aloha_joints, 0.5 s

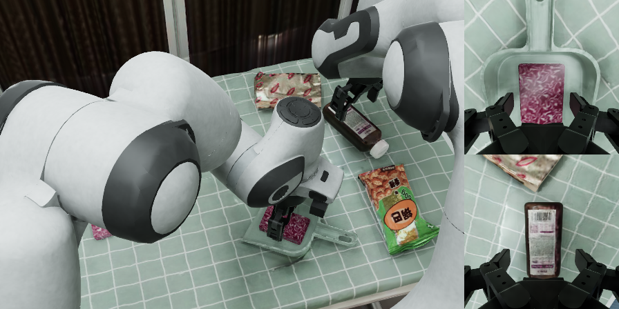R joints -10 27 0 -115 0 142 -81, 596 -353 81, 0 0 -100, 44 -90 0, 85. L joints -29 30 -16 -124 16 152 22, 387 -151 27, 0 -1 -100, -83 56 0, 73. Camera -145 49 1019, 58 -10 -81, -18 -98 0
[-0.502, 0.515, -0.283, -2.171, 0.288, 2.652, 0.377, 0.86, -0.166, 0.476, -0.006, -2.013, 0.006, 2.485, -1.420, 1.00]

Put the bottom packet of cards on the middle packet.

[-0.477, 0.459, -0.292, -2.206, 0.258, 2.633, 0.349, 1.00, -0.166, 0.476, -0.006, -2.013, 0.006, 2.485, -1.420, 1.00]
